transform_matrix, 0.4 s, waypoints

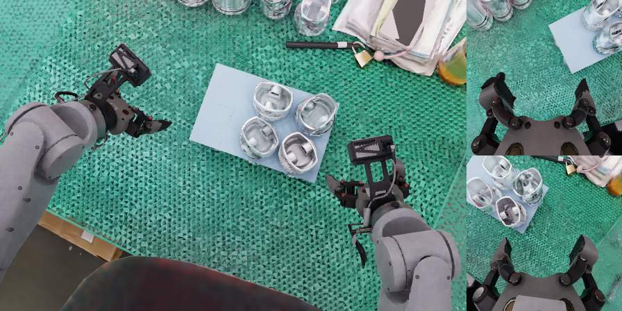R 419 -169 153, 57 33 -75, 49 -87 -1, 119. L 414 255 152, 61 -28 -74, -42 -91 0, 120. Camera 203 3 1075, 18 6 -98, 34 -94 0
right matrix: 0.658 0.492 0.570 0.419 0.367 -0.871 0.327 -0.169 0.657 -0.006 -0.754 0.153; gripper: 0.119
left matrix: 0.671 -0.417 0.613 0.414 -0.309 -0.909 -0.280 0.255 0.674 -0.002 -0.739 0.152; gripper: 0.120

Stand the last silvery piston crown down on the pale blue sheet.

right matrix: 0.673 0.427 0.604 0.416 0.315 -0.904 0.289 -0.204 0.670 -0.004 -0.743 0.152; gripper: 0.121
left matrix: 0.670 -0.417 0.614 0.414 -0.309 -0.909 -0.280 0.255 0.675 -0.002 -0.738 0.152; gripper: 0.121
